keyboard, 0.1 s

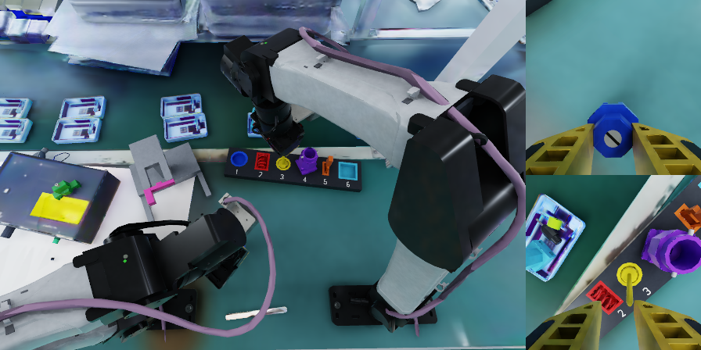R 39 483 299, 16 97 17, 62 3 -79, 25. L -59 522 90, 34 88 33, 75 -4 -65, 28. Camera 590, 0 91 41, 100 0 0

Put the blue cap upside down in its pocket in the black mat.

R> r4 j2 L> d2 r8 w8 k2 q1 l3 x28
